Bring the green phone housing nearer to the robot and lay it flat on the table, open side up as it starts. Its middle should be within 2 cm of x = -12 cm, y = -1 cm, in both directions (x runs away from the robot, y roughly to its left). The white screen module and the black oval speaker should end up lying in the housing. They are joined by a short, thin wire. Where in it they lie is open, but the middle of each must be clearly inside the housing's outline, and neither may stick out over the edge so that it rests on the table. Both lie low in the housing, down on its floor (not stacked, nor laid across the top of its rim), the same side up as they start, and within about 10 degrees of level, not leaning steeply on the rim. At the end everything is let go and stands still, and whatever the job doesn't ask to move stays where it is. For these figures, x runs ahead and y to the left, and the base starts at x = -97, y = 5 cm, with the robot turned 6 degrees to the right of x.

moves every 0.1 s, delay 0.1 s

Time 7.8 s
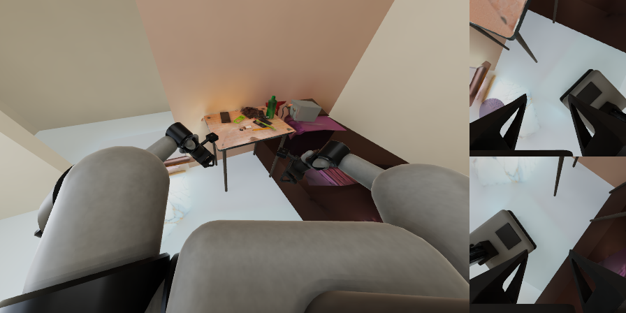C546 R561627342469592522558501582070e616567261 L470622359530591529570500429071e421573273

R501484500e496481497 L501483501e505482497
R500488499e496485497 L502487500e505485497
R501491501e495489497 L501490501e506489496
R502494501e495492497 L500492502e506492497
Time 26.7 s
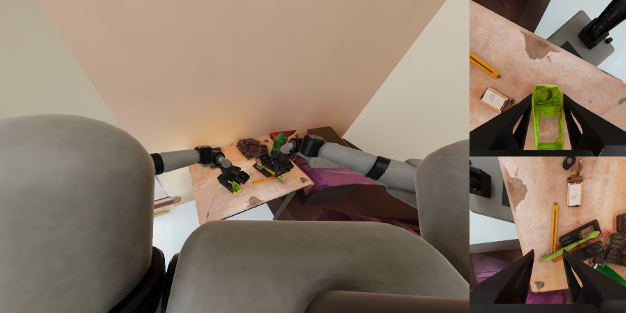C546 R549628347482598495472500596048e610555278 L504642330531590470431500427051e430556289

R498499500 L497518496500511501500
L501514501501506501500
L504508500500503500500
L502502502
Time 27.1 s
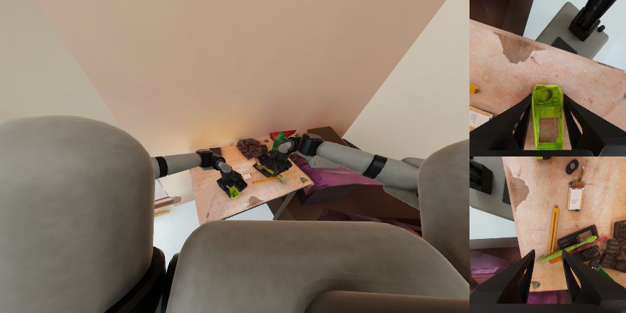C546 R548628347483598494469500595046e609555279 L503647328526591466422499437050e432559290

L500500503
L501499502
L501499502
L501499502
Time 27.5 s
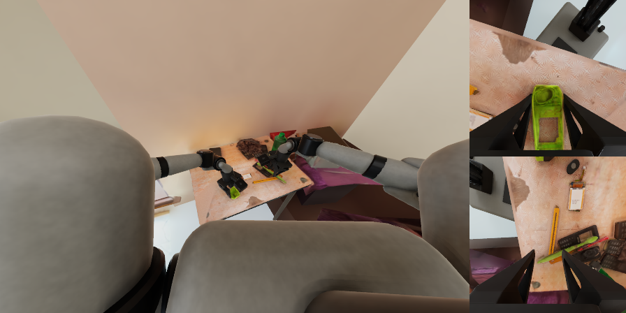C546 R548628347483598494468500595046e609555279 L503648328526590466422499437050e432559290

L500499502
hold
hold
hold
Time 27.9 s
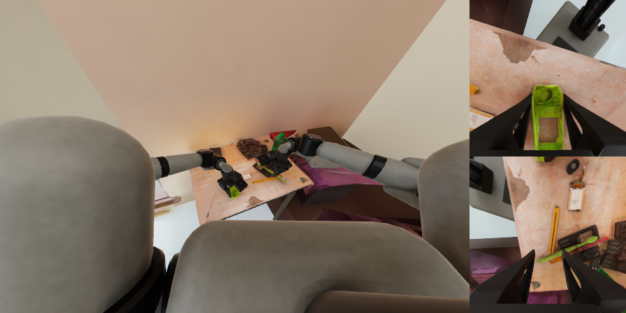C546 R548628347483598494468500595046e609555279 L503648328526591466422499438050e432559290

hold
L500499500500500500514
L500498500500500500513
L499486500500500500509
L499474500
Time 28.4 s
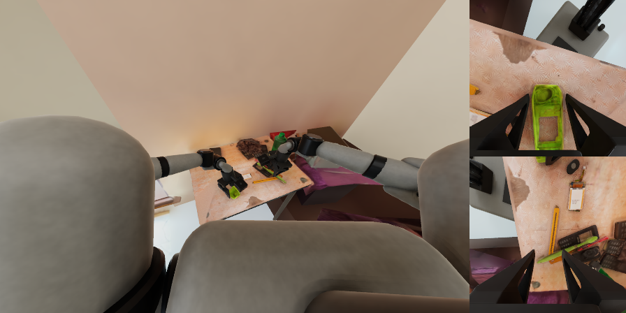C546 R548628347483598494468500595046e608555279 L503648328525591466421499438062e432559290

R485505504501500497500 L491469501501495500500
R471510508501500494500 L480471505502488501500
R460512509501499495500 L463479505502479503500
R460510511502500495500 L452485506502473503500
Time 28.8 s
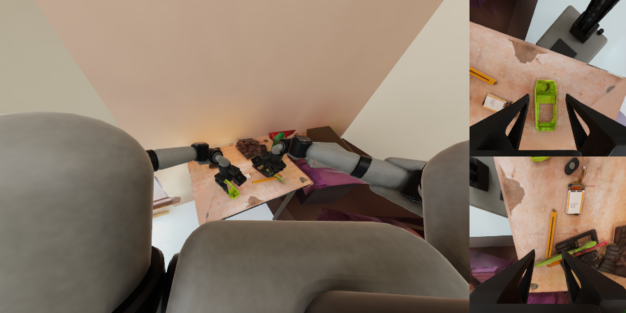C546 R541631348489599495467501594046e603558284 L499637329528591470427500431062e426551287

R463510512502501494500 L446488506501471504500
R462511510502500494500 L446487507502471504500
R465513509502500496500 L450486506502472503500
R469514508501500497500e468504517 L450486506502473503500
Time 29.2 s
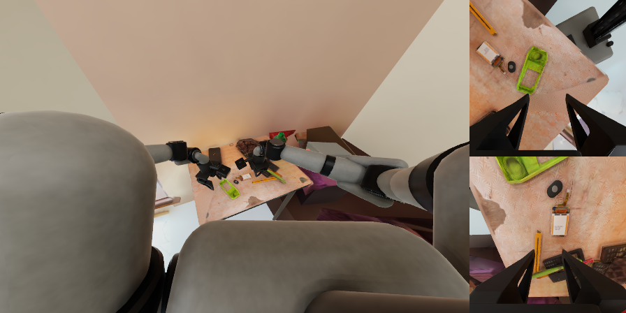C546 R527636353497600499466500594046e591564292 L480631332533593485459500409062e417540276

R478516506e474502513 L457490505501478502500
R483515506 L465491504501483501500
R490508504 L482495502500491500500
R496504500 L493497501500496500500
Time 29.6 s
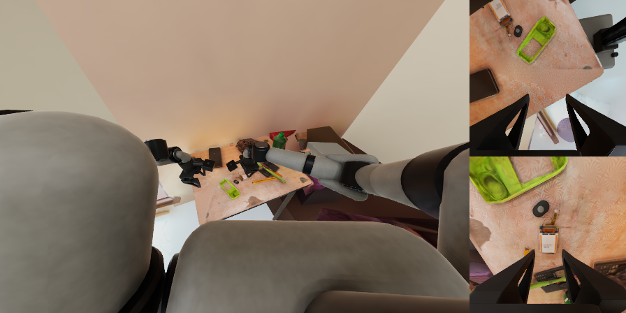C546 R519642355500600499466501594046e582566297 L464628334534594494484500401062e413533269

R500502499
R501503499
R501503499
R501503499
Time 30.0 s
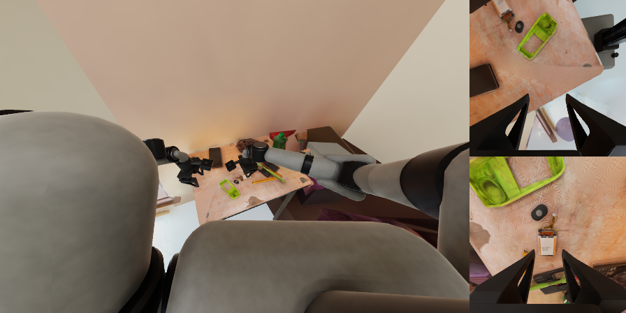C546 R518642355500600499466501594046e581566297 L463628334534594495485500401062e413532268

hold
hold
hold
hold
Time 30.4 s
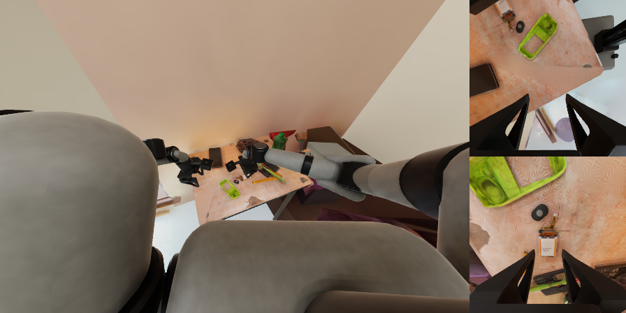C546 R519643355500600499466501594046e580567297 L464628334534594495486500401062e413532268

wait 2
R495499498501501500500
R489499497501502500500
R490499496
R494499498
hold
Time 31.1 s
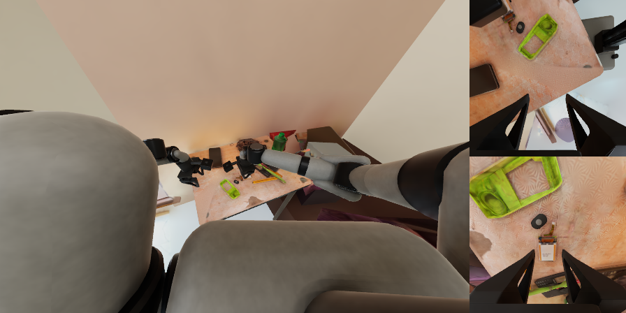C546 R515643354499600500468500595046e579567297 L464628334534594495486500401062e413532268

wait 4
R500502499
R499505498
R499506497
R499506498
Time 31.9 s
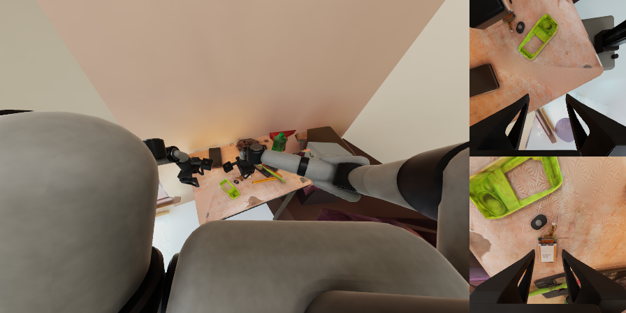C546 R515644354500600500468500595046e579568297 L464628334534594495486500401062e413532268

R499506499
R499505500
R498505499
R498506500
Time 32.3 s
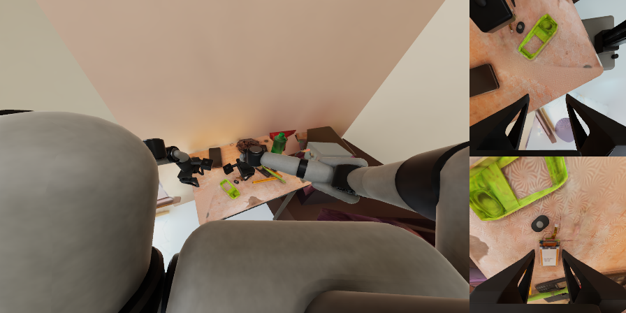C546 R516647353500600500469500595046e578569297 L464628334534594495486500401062e413532268

R498505500
R498504500
R497503500
R498504500
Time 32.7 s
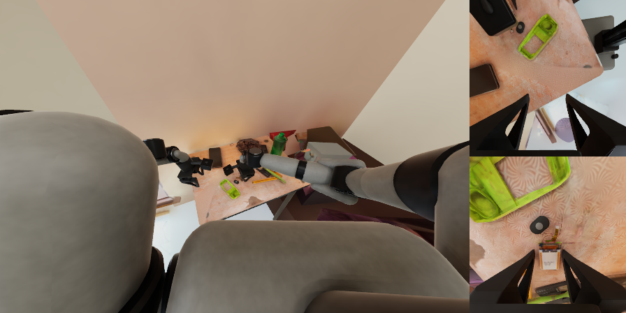C546 R516649353500600500469501595046e578570297 L464628334534594495486500401062e413532268

R498504500
R500500500500500500500
hold
hold
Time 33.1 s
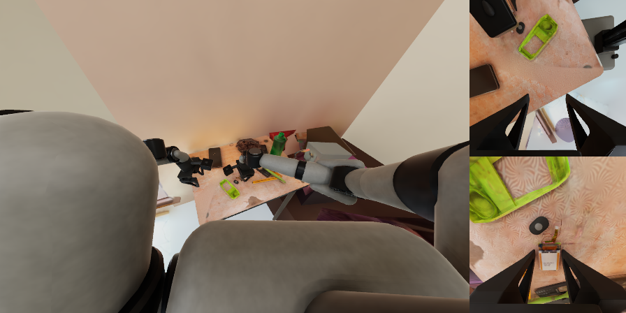C546 R515649353500600500469500595045e577570297 L464628334534594495486500401062e413532268

hold
R498499500
R498497500
R500498500500500500481
R500498500500500500481
R499498500500500500491
